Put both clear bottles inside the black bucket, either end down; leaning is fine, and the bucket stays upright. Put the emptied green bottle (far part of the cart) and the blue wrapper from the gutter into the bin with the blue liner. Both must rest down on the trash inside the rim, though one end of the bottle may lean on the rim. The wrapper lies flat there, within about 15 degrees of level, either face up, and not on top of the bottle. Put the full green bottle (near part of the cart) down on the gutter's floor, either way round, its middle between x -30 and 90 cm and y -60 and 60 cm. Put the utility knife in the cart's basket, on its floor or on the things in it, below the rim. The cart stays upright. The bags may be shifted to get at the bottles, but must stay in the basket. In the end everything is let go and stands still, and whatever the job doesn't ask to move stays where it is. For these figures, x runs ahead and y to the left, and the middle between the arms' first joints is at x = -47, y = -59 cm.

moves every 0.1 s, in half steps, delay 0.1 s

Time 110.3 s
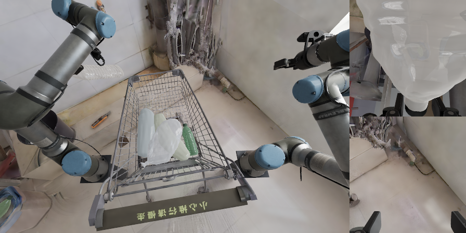C564 R629649383501587549600500498087 L363647380435552444568508427040

L298484508440442549490
L296486499436444541490
L297490493436450533490
L301496486436454525490
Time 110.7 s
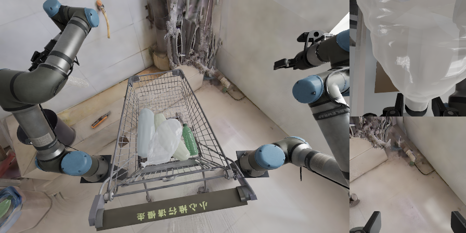C564 R629649383501587549600500498087 L327644381453507412588508454039

L309502480438460517490
L323508473444466508490
L343512470451472504490
L367514470461476500490
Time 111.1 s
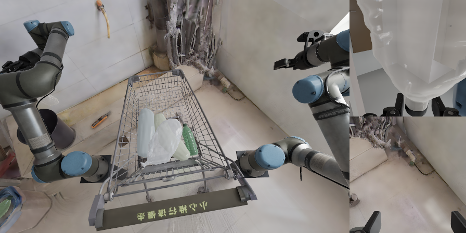C564 R629649383501587549600500498087 L290644376479465409597503476039

L399512476471482499490
L436510484482490497490
L471506493492496498490
L492502498
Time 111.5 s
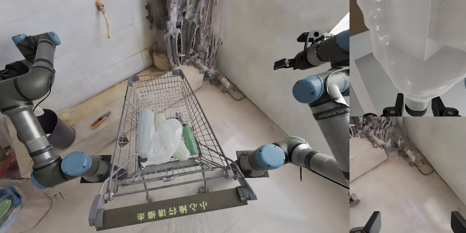C564 R629649383501587549600500498087 L276646373485453413599500484039

hold
hold
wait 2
L499530506
L494606515
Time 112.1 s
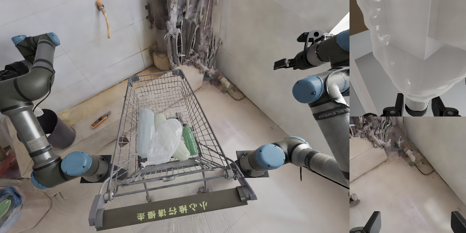C564 R629649383501587549600500498087 L276646373486453413599500484039

L493706521
L494778515
L500798498
L506764483
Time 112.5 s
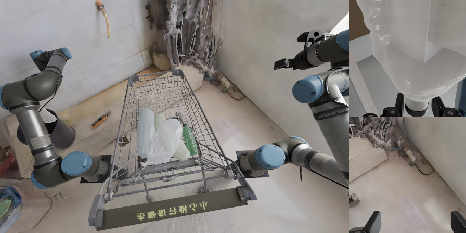C564 R629649383501587549600500498087 L275689376486453413599500484039

L507682479
L505586487
L501522496
hold
